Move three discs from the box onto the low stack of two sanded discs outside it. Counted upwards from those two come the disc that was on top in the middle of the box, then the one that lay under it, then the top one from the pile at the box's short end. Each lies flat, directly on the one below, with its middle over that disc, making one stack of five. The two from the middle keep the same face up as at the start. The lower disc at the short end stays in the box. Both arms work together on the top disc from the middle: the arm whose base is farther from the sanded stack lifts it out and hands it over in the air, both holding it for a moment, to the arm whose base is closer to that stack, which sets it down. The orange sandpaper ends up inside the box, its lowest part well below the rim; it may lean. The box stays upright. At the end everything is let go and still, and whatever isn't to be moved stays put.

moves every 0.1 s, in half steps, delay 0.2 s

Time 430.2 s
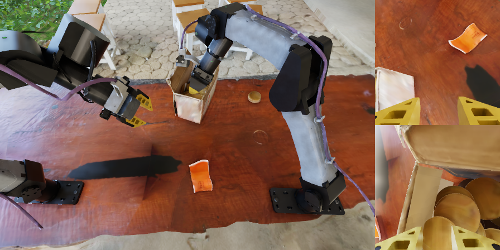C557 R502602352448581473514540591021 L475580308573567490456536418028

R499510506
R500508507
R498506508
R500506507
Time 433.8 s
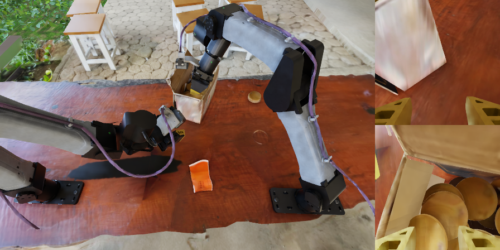C557 R503604354452584474506532594032 L493615325563546563560522423042

L525490546502436457500
L521496544502436460500
L515494546503446466500
R498496501 L508496543503456473500
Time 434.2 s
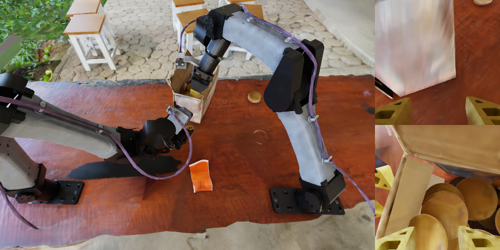C557 R503605354453584474506533594032 L498618330550539577580513441042

R498496501 L499500537505468482500
R498496501 L498502536504476488500
R498496501 L497500534504482492500
R498496501 L498496536504484492500
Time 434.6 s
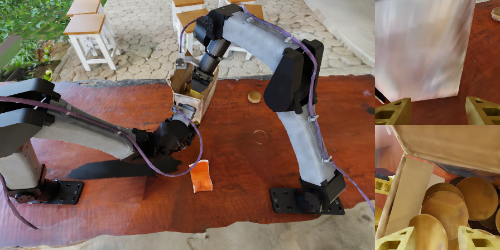C557 R503605354453584474506533594032 L501619334542535584589504454043

R498496501 L497494538504484492500
R498496501 L498494536504486492500
L498496533504488492500
R498496501 L500494532505488494500
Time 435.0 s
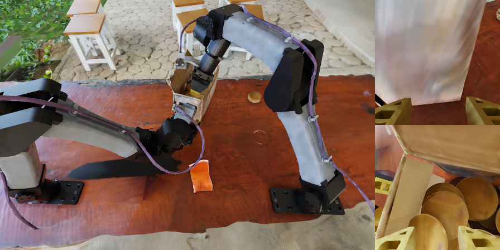C557 R503605354453584474506533594032 L502620337540535585590504456043

L500492529504490492500
L502490523504490492500
L501490519505490494500
R498496501 L501490516505492494500
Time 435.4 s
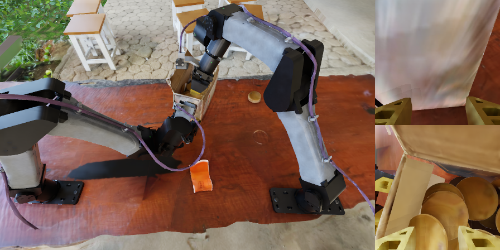C557 R503605354453584474506533594032 L502621339539535585590504457043

L500490517505492494500
L500492517505492494500
L499490516505492494500
L497490514504492495500
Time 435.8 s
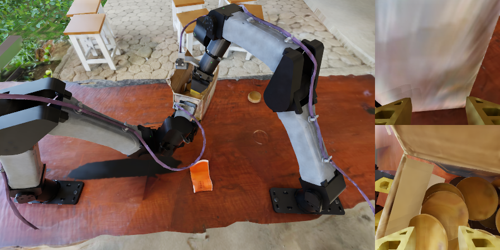C557 R503605354453584474506533594032 L502620339539534585590503457043

L497490509502494496500
L498494504
hold
hold
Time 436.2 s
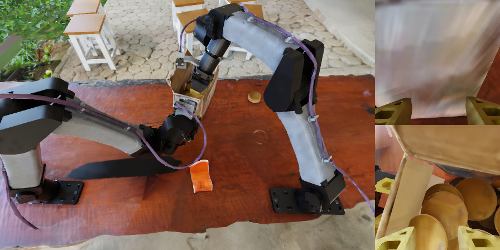C557 R503604354452584474506532594032 L502619341537532587592502460043

hold
hold
R500504500 L500502500
R502506499499500498500 L501502502
R501510497 L501502504
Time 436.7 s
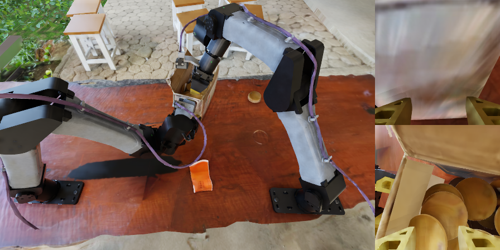C557 R503604354452584474506532594032 L502619341537532587592502461043

R501514497499498496500 L502502506
R501516497 L502502506
R501520497 L503502505
R498522497 L505502504
R497526495497496495500 L505502504
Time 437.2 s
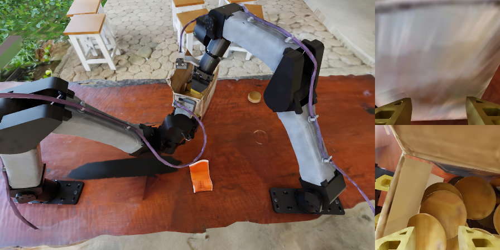C557 R503604355453585475506532595032 L502619342536532588592502461043

R497524495498496497500 L505502504
R497524495 L503502505
R497524495 L502502503
R497524495
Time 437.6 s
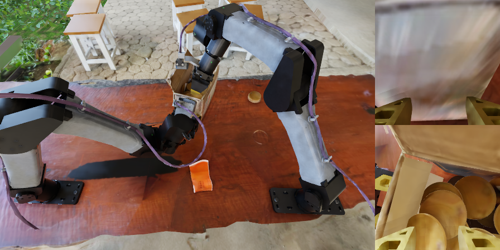C557 R503605355454585475506531595032 L502619342536532588592501461043

R497524495
R497522495
R498520497
R497518499 L502504499
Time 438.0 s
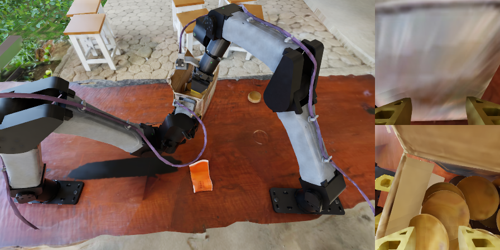C557 R503605354454585475506532595032 L502619342536532588592501461043

R498516501 L502504499
R497512502
R497508502
R498506501
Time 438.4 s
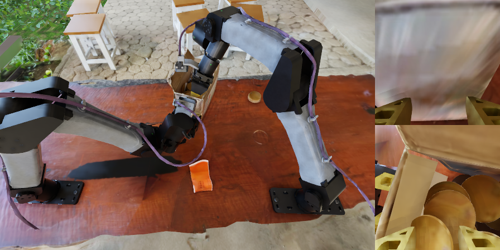C557 R503607353455585473505533594032 L502619343537532587592501461043

hold
hold
hold
hold
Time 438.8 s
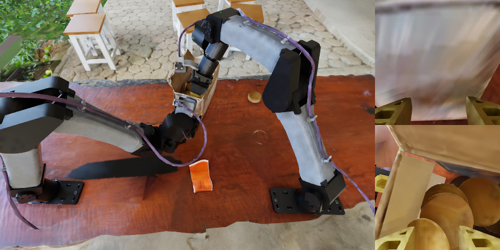C557 R503607354455585473505532595032 L503619342537532587592501461043

hold
R501500497499500498495
R499500496499500498495
R501502494499500496495
R500502493
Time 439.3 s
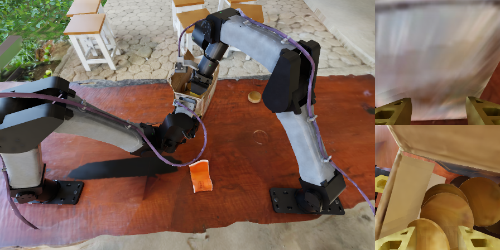C557 R503608354455585473505532595030 L503619342537532587592501461043

R502502492
R503502491498500494500
R503498493499500496495
R503494493499500496495
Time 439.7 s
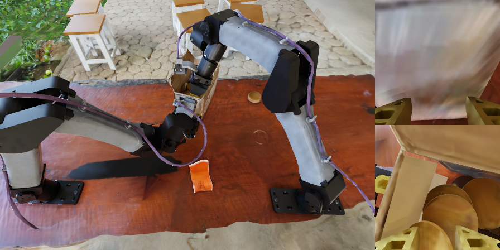C557 R502609353457586473505532595027 L503619342537532587592501461043

R503494493
R502494492
R502494492
R502494492
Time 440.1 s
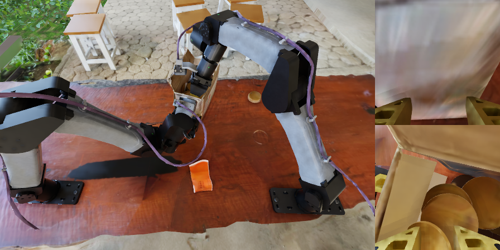C557 R503609353457586473505532595024 L503620342537532587592501461043

R502494492
R503496491
R503496491
R503496491
R503496491
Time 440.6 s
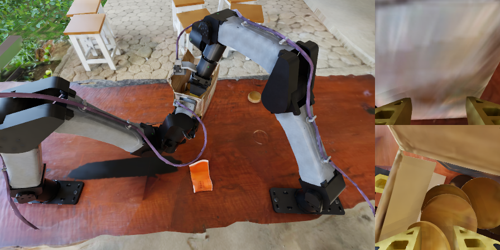C557 R502609353458587474504530595023 L503620342537532587592502461043

R502498492
R502498492
R502498492
R503500493
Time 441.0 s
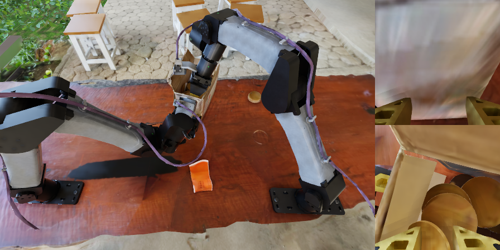C557 R503608353458587474505530595022 L503620342537532587592502461043

R501500494
R501500494
R501500494
R501500494
R501500494
R501500494
R501500494
R501500494
R501500494
R501500494
R501500494
R501500494
R501498494
R501496494497500502500
R500494493
R500492493
R500490493496500505500
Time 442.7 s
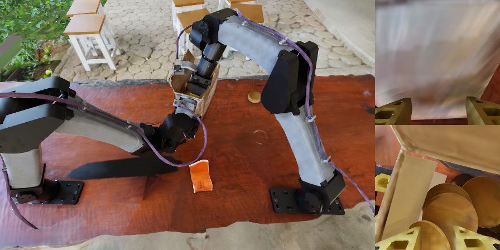C557 R503608353459587474505531595022 L503620342537533587592502461043

R500488493496502505500
R500484490496502505500
R499480491497502507500
R497474492498502508500
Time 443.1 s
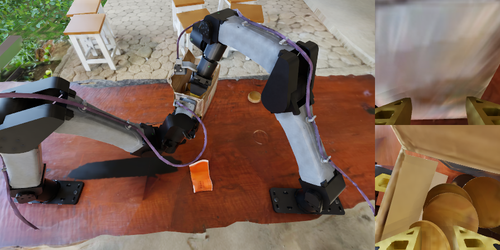C557 R503608352458586473505533594022 L503620342537533587592502460043

R496470491500500510500 L498498504
R496468491500502510500 L498498504
R495464489500502510500 L498498504
R494462487501502512495 L496498505
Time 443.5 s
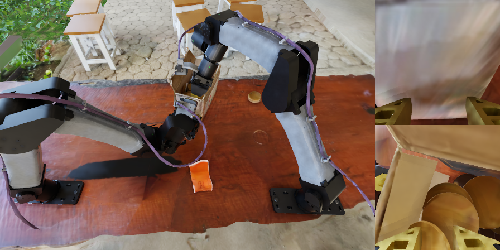C557 R503609352456585470506536593022 L503620342537533587592502460043

R494460487501502512495 L496496505
R495458486501502512495 L496496505
R493460486502502511500 L496496508
R493460486502502511500 L494496509
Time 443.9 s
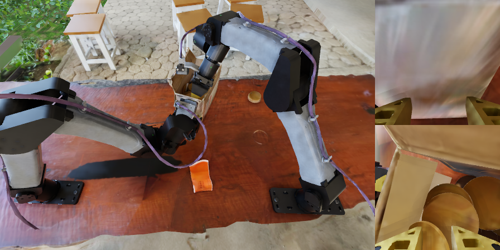C557 R504609352454583469507539592020 L503620341538533587591502460043

R493458486502502511500 L494496509
R493458486501502509500 L494496509
R493460486501500509500 L494496509
R493460486503500508500 L494496509
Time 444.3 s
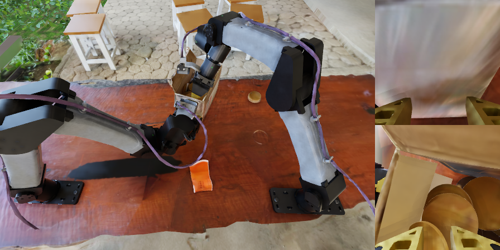C557 R504608351452582468508540591019 L503620341538533587591502459043

R493460486503500508500 L494496509
R493460486503500508500 L494496509
R493460486503500508500 L494496509
R493460486503500508500 L494496509
R493460486504498509500 L494496509
R491458487506498508500 L494496509
R491458487505498507500 L494496509
R491456487505498507500 L495496511
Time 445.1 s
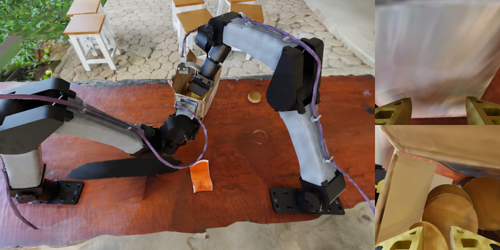C557 R504608351451581468508541591019 L503620341538533587591502459043

R489456488506498505500 L494496509
R489454488506498505500 L495496511
R489454488506498505500 L495496511
R489456488506498505500 L495496511
R489458491506498505500 L494496512
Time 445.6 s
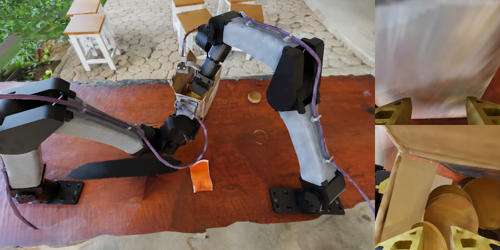C557 R504608351451581468509541591018 L503620341538533586591502459043

R500500500500500500500 L494496512
R500500500500500500500 L494496509
L494496509
L494496509
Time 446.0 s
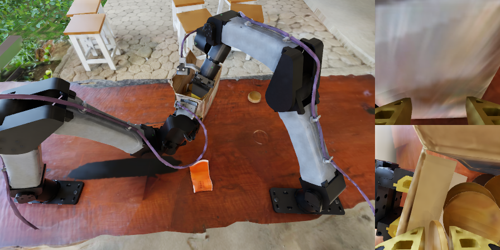C557 R504606347452579462509547588017 L503620341538533587591502459043

L496496508
L496496508
L496496508
L496496508
L496496508
L496496508
R500500500500500500495 L496496508
R500500500500500500495 L496496508
R499500503503500501493 L496496508
R501502504503500501494 L496496508
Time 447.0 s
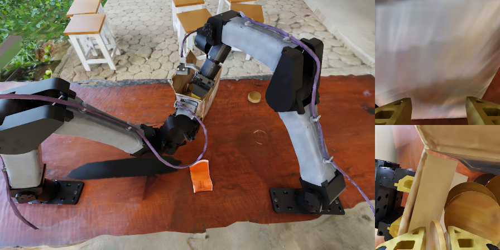C557 R504606347452579462509548587013 L503620341538533587591502459043

R501502504504500499495 L496496505
R500504507506498498495 L498498504
R500504507506498498495 L498498504
R500504507506498498500 L498498504
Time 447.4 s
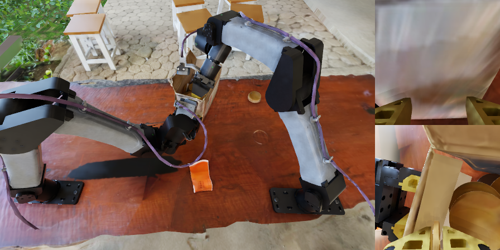C557 R504606346452578461509549586005 L503620341538533587591502459043

R500502507506500498505 L498498504
R500504507 L498498504
R500504507 L498496504
R500502507 L498496504
R500502507 L498498504
R500502507 L498498504
R500502507 L498498504
R500502507 L498498504
R500502507 L498498504
R500502507 L498498504
R497500509506500501500 L498498504
R494496512507502503500 L498496504
R492492513508504504500 L498498504
R490488517509506506500 L498498504
R488478521513508508500 L498498504
R484468526515510511500 L498498504
R486450532520514515500 L498498504
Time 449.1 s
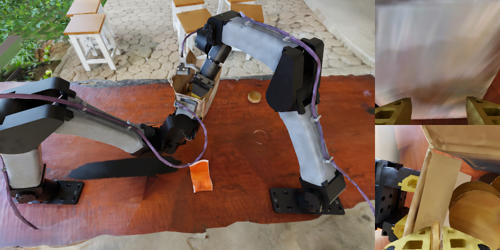C557 R504606346452578461511550586005 L503620341538533587591502459043

R486434536524518517500 L497498502
R497406538524526517500
R507382541524534517500
R510386539521530517500 L502500492
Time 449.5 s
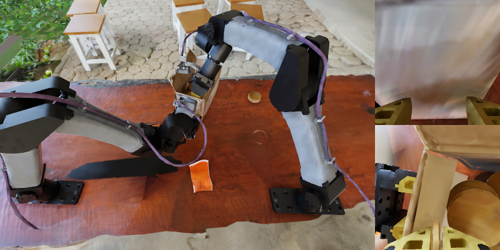C557 R503605348450580466516547587005 L503620343537532587592501460043

R532390536519536516500 L505502487
R553400534514542513500 L505502487
R549418536514538513500 L505502487
R560426544516542513500 L505502487
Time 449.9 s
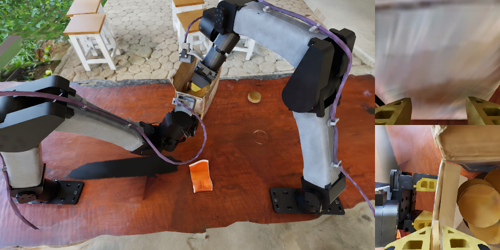C557 R505595347447580474527546585005 L502619344536532588592501462043

R568440543516546513500 L505502489
R579466540515550511500 L503502493
R580480549518554512500 L502502496
R556480553524544513500 L502502496
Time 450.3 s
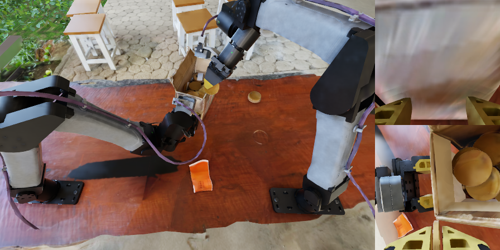C557 R516591346445581480544549575005 L502619344536532588592501462043

R547490557526540513500 L502502499
R545500559526538513500 L503502501
R553506556525538512500 L501502502
R552512561528538512500 L501502504
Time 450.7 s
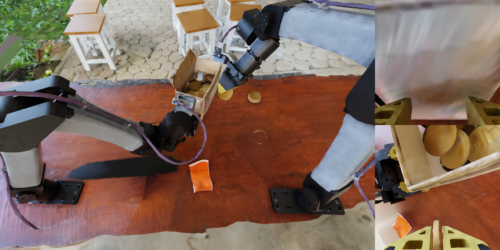C557 R527597344443582488560551562005 L502619344536532588592501462043

R546516563531536513500 L502502506
R545522561530534511500 L502502506
R530500564532526512500 L502502503
R528502568534526511500 L503502505
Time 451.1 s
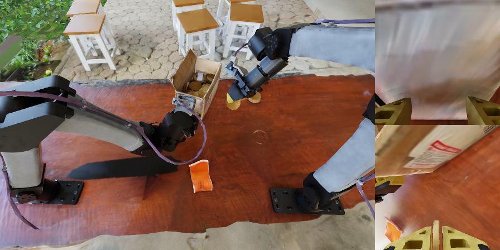C557 R536608343444582494570552549005 L502619344536532588592501462043

R528508568534526511500 L503502508
R534520564531528510500 L501502509
R529508567531524510500 L501502509
R520500571533518509500 L503502508
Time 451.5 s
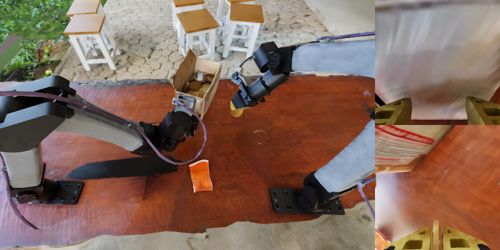C557 R541617343444583500576551541005 L502619344536532588592501462043

R511494572536512509500 L503502508
R509498566533508509500 L503502508
R510502561530508508500 L503502508
R510494561529508507500 L502502506
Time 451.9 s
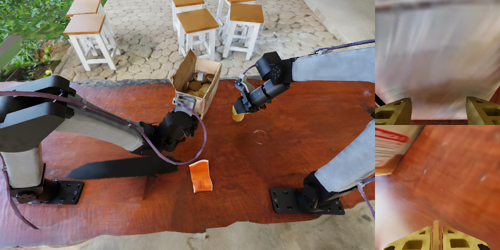C557 R544624343444583505578551537005 L502619344536532588592502462043

R508496560526506506500 L503502505
R507496559525506507500
R508500558523506506500
R508502553521506505500
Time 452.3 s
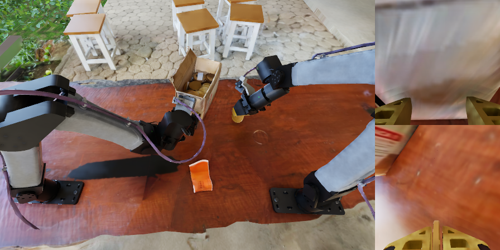C557 R544626344443582507578550538005 L502619345537532587592502461043

R508500553521506505500
R508502553522506507500
R508496553523506506500
R508492553521506505500
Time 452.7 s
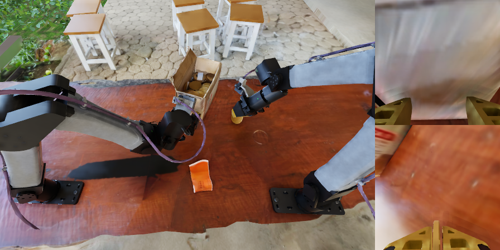C557 R544629344443582508578550538005 L502619345537532587592502461043

R507484556522506507500
R507484556522506507500
R507482556522506507500
R506482554521506505500
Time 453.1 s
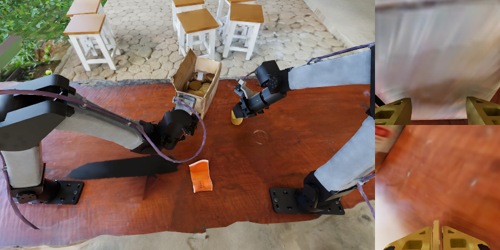C557 R544630344443582508578550538005 L502619345537532587592501461043

R504484548521504505500
R498484540518502505500
R496484532514500503500
R495488521509500503500
